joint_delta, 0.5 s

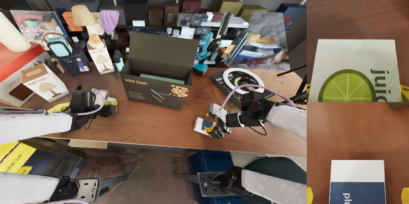R joints -19 80 42 -48 -36 -82, 243 -288 76, 26 55 -80, 91 -42 1, 80. L joints -9 95 35 16 6 5, 379 236 32, 68 -20 -71, -28 -96 0, 66. Camera 52 -4 562, 55 -4 -84, -4 -100 2

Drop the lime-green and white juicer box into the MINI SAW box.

R490499491500521490501 L500500500500500500495
